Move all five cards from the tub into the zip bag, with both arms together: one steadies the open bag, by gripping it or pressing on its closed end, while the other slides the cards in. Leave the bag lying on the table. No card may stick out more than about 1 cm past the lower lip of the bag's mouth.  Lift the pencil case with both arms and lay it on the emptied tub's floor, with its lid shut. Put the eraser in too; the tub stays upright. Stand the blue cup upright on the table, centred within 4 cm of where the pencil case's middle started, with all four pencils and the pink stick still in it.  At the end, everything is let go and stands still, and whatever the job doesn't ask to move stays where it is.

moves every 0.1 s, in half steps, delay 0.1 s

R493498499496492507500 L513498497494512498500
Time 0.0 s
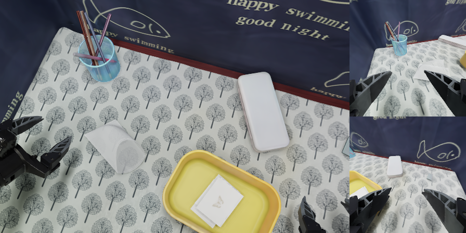C573 R573664254501559580600500498079e535650140 L430665294545558568584499445079e399649176

R487496500493484515500 L525496495487522494500
R483490502491476524500 L537494497481536495500
R476488501489470529500 L548492495478544495500
R465488502482474532500 L549494497479550501500
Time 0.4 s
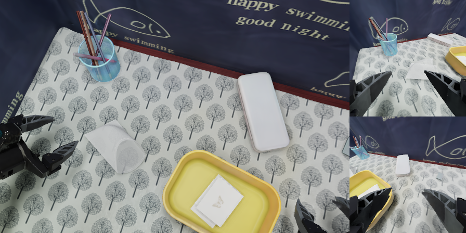C573 R568663254477563575597518515079e547646141 L438664292562564547568487428079e389646187

R452492502475478534500 L552496496481552505500
R433504499464494528500e672340468 L549500497487552513493
R414518491451508527500e655338488 L551500495492552516493
R394530487442526523500e623370514 L549502494498552522490
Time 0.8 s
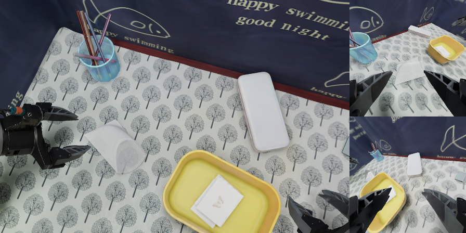C573 R560659257462564567592535518079e566633140 L449664290568572514538482409073e376636210

R380538482435538516500e612382541 L545504496504550527494e469422609
R374548474429550511500e614378569 L539506496511546530490e481422601
R370558460421558505500e614384604 L531508497514544533493
R371570445412566500500e588434635 L534506497514546533490
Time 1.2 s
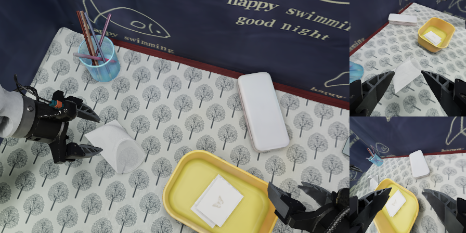C573 R548657264467567566590544501079e578623145 L457665289554584498508492401061e373624230

R378580425404570496500e549498660 L535504498517546532493
R386580411403570492500e511544678 L538502498517544532489e536460579
R387572407404566491500e504534703 L539502496516544531493e542458578
R392554414417552491500e512498696 L534504500517544532490
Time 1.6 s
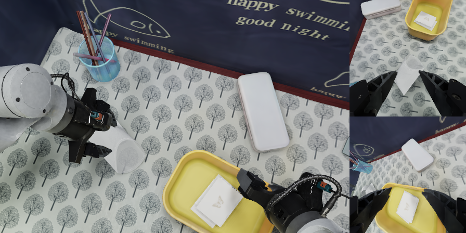C573 R535666263484584551581541457079e584622163 L464666288532595494477502403049e381617245

R410530430436532489500e518460676 L535504498517544532493
R452512455461516488500e518448619 L537504497517544532489
R487502481483506489500e516454562 L533504498519544534493
R503496503 L531504500517544532490
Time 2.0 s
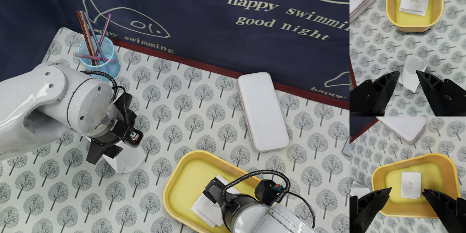C573 R524670254494596527574522437079e586620184 L471668287509600500448504415036e392607259

R502498504 L530504501517544532493
L520504504514534527493
Re513468506 L515502504510524519500
Re513468506 L505500504505510509500
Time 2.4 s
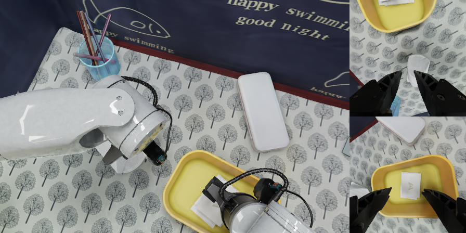C573 R523670254494596527574523437079e587617186 L476669287492599509428500431027e403597267

R509498502 Le509484505
hold
hold
hold
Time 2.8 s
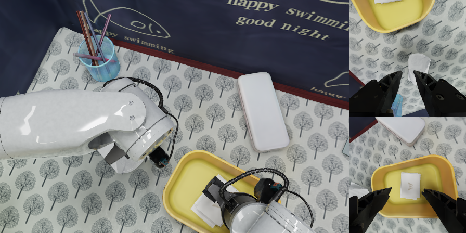C573 R524669255495596528575522437079e588614186 L476669287491599510427500432027e405595268

hold
hold
hold
hold
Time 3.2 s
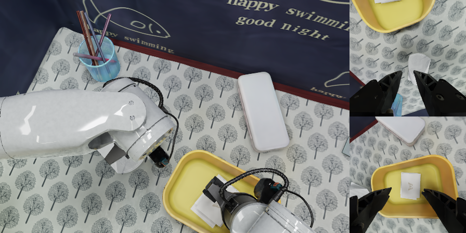C573 R524669254495596528575522437079e588614186 L476668287491599510427500432027e405595268

hold
R497522497 L501518496500504500500
R495544496500502503500 L501536493500508500500
R498570493 L498554490499508502500
R501584493 L498560493e510500503
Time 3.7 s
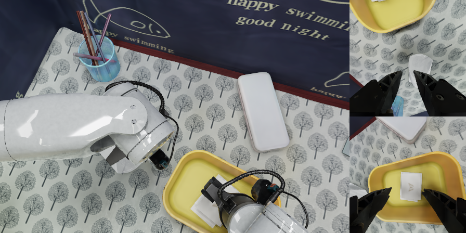C573 R524676255494595529574524437079e588615186 L477674287491599511425501434027e406596268

R499570492e496508499 L498554496e512492505
R498548490e499500504 L493540502
R495520506 L497522500502498501474
R490506512 L497510497500500500473
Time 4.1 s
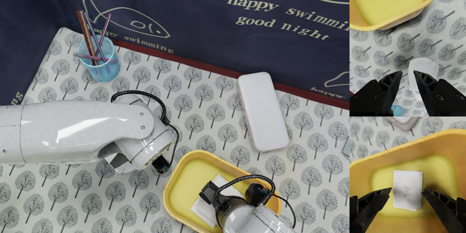C573 R523687254494596527574523436079e587617186 L476682286491599511425500434014e407596268

R484498516 L500502497500500500486e505478504
R484500516 Le506472505
R485504503495500493500 L485494490502506501500
R486506489490500487500 L472490477500510500500
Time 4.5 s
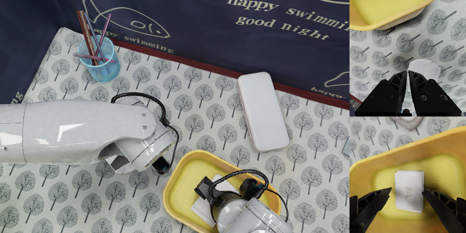C573 R521687256496596526574521436079e584619191 L476682285491599511424501435002e406593268

R480506483487498484500e480498559 L458492460497516500499
R478506482486498483500e478490567 L449496452499520502499
R485504487488498483500 L456506459500516500499e462476487
R486506489489498485500 L469510469498510499499e475478490
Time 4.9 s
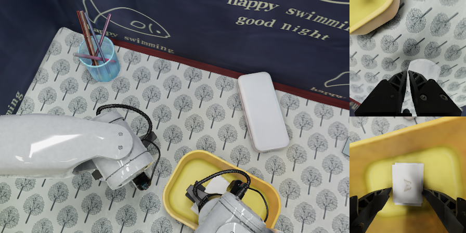C573 R517689252507598516575505434079e581619200 L467682278493599512417501444002e399591266

R491512492492498491500 L482506485499504502525
R499514502498498493500 L494504492499502502525
R502510501500500497475e502472523 L500470497500500500518
R502508501500500500475e505462522 L500440497
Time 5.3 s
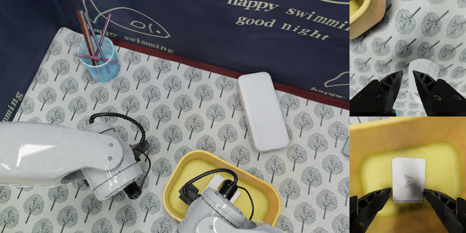C573 R516690251511598513576500435071e578617206 L465681276491599512416499446026e396589265

R500500500500500500484 L500500500500500500500
R500500500500500500489 L500500500
R500500500500500500489 L492496491
R498500499500500500489 L503486500
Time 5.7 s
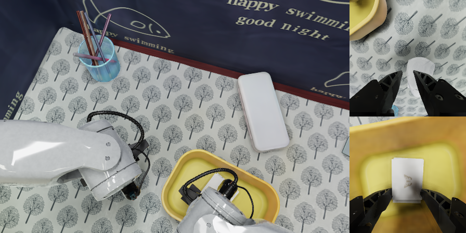C573 R516690251511599513576501435067e579613208 L465677276491599512416499446026e396587265

hold
Re499514492
Re499514492
hold
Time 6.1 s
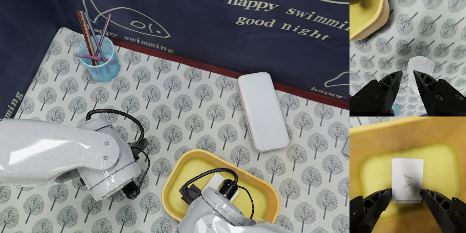C573 R516690251511598513575501434067e579614208 L465677276491599512416499446026e396587265

hold
hold
hold
hold
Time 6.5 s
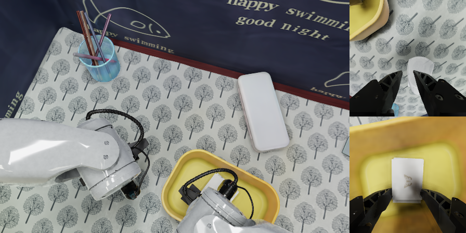C573 R516690251511598513575501434067e579615208 L465677276491599512416499446026e396586265

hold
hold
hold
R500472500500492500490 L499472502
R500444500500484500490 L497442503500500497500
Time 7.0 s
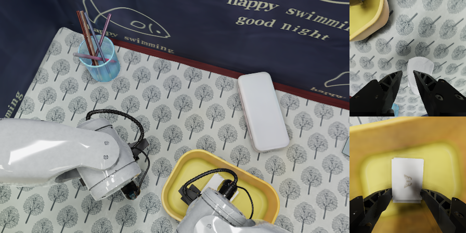C573 R515689250511599512577500436067e579612209 L465676275491599511416498446026e394586264

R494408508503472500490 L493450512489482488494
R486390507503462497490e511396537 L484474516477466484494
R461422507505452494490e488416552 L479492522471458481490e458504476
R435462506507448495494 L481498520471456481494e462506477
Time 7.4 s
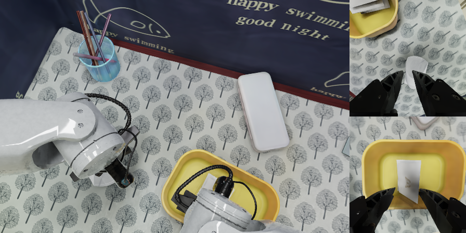C573 R511672250508598515591499458056e578603214 L463669276501600495427497432018e388585260

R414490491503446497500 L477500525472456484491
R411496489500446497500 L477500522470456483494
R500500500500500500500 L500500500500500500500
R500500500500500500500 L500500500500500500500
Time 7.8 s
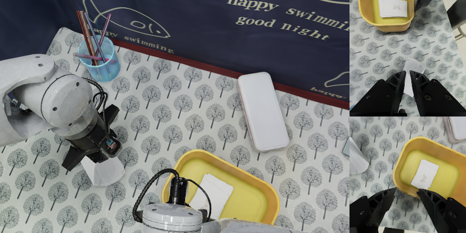C573 R499671248505598517599498483056e572600223 L459669280510598484442493419009e383586257

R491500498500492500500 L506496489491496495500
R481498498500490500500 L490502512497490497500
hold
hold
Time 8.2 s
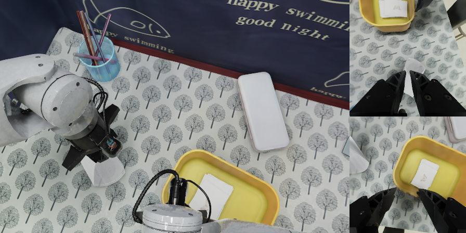C573 R498671248505598517599497487056e572600223 L460668279513597481443491418009e383587257

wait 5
R527502517500514500506
R553506536500526497506
R584508559500542497516e532470474
R600508570500552497513e530464473
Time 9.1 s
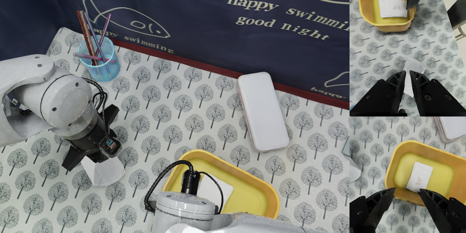C573 R507672254508599515596496471065e575598220 L460668279513597481444491418009e383587257

R594504565501544496513
R568504546500532497507
R531502523498516499500
R510500510e500486503
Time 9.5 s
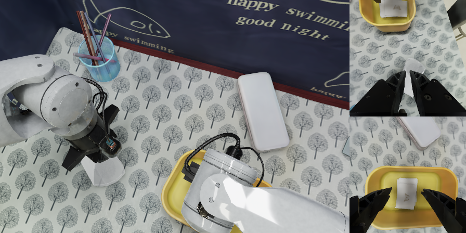C573 R521673263514598511586493450078e579594217 L460668279513597481444491418009e383587257

Re499486504
hold
hold
hold
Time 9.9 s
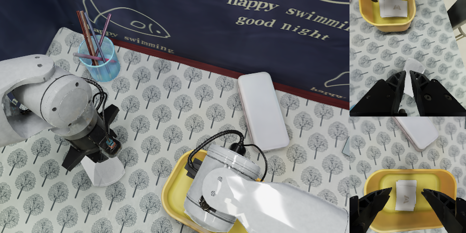C573 R521673264514598512586493450078e578594218 L460668279513597481444491418009e382587256

hold
R497520500 L496500502494492495500
R497542500500500497500 L492500506488482490500
R501562496497500495500 L484502516482468485500
R500570497495498493500e478510523 L482502519478462479500
R501556496e481500520 L478502521475458477500
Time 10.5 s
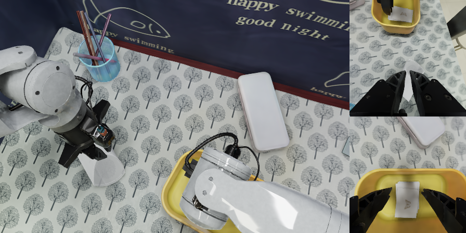C573 R520683264516598511586491450078e576596219 L458668281528592473459486410009e378589253

R504538498 L478504521476458475500
R508516496 L478506521479458475492
R512506492 L476508519479458475492
R516502490e509480495 L476510519482458472500
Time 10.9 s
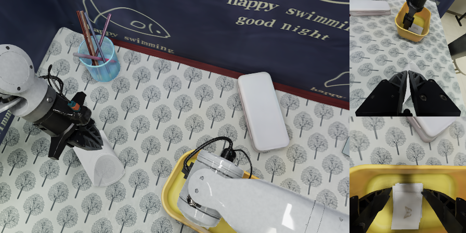C573 R522688263517598510586490450078e575596221 L455668284553580471484476404000e371592245

R518500491e509476495 L476514519483458470500
R497496482497500500500 L476514516483458470500
R471498469495502503500 L478514518485460472500
R452500448493500505500 L479514513488470480500
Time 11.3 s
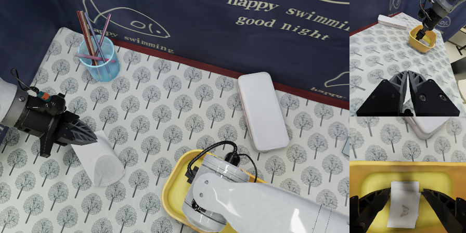C573 R521688260516598508586490449078e575594221 L451670288576562482506466406000e367594239

R444500433491500505500 L482514509490478487500
R453500441491498505500 L492506504495488493500
R465500458493498505500 L496504499
R490500474
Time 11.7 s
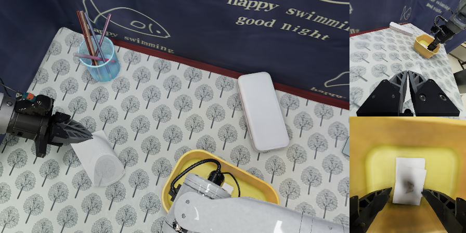C573 R512688249513599503586490450078e574596222 L449672290581558488513462408000e365595236

R506500484
R515500489e508486494
R516500490e508484494
R515500504507502501500
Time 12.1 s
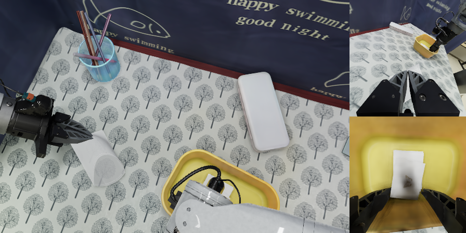C573 R513688246512599503586491450078e575595221 L449671289581557488513462408000e365595236

R509504518516502503500
R508506519517502504500
R507508516515502504500
R506512508507502504500
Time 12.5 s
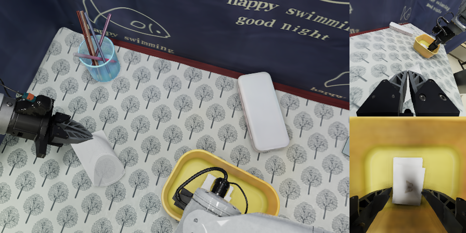C573 R514689251510599514585499448078e577594219 L449671289581557487513462408000e365595236

R503516500
R503510497500500500477
R501506498500500500477
R503504497500500500485
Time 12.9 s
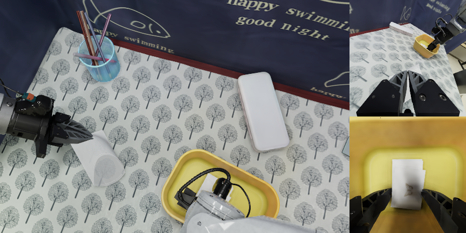C573 R515690251509598515585500448067e578595218 L449671289581557487513462408000e365595236

R501504496500500500488
R501498496500500500488e500488503
R501490496500500500488e502484501
R503492497
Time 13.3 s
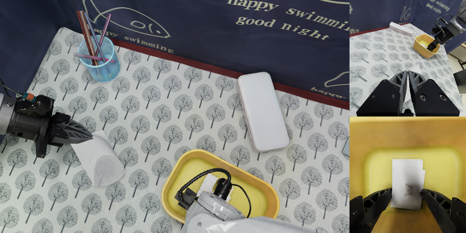C573 R515689250509598515585500447067e578594218 L449671289581557487513462408000e365595236

R502496501
hold
hold
R501468498500492500490
R501438498500484500490
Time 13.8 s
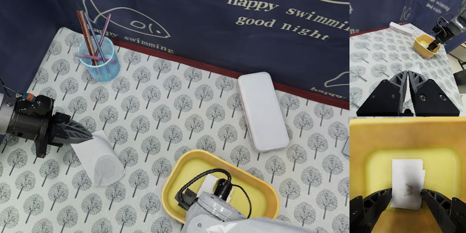C573 R515687250509599514586500449067e578591218 L449671289581557487513462408000e365595236

R486408504501470498490
R472394503503458497490
R438428500505450497490
R411472494504446495490
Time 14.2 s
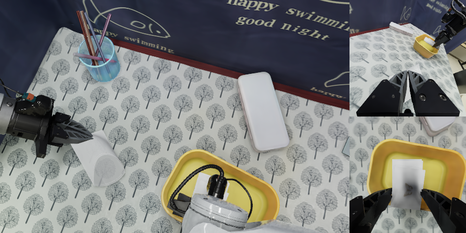C573 R509670250506598517596499474067e576584220 L449671289581557487513462408000e365595236

R398496486501440496490
R396498487500442497490
R396500487500442497490
R396504487501442496490
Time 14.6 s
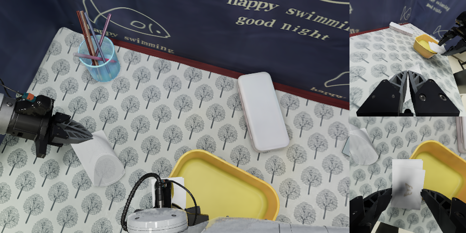C573 R488670247501598519599496515067e562583231 L449671289581557487513462408000e365595236

R410538490501446496490 L502518501
R421572489500448497490 L502538501
R453580487498462496490 L500542500
R478570489497476497490 L498534499
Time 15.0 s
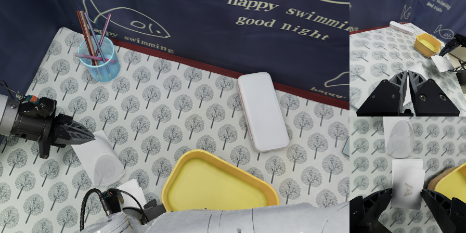C573 R473680245497598520587493548067e549587239 L449677289581557488512462408000e366596237

R494540495498490499490 L499518502
R501514496 L500508500
hold
hold
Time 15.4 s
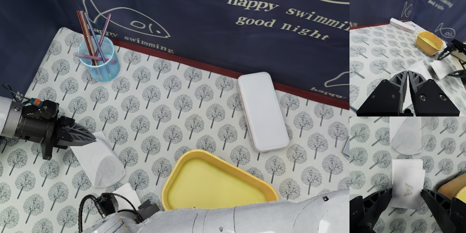C573 R472685245496598519585493552067e546590240 L449679290581557488513462408000e367597238

hold
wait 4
R490504512
R481508526498496499490
R475506534
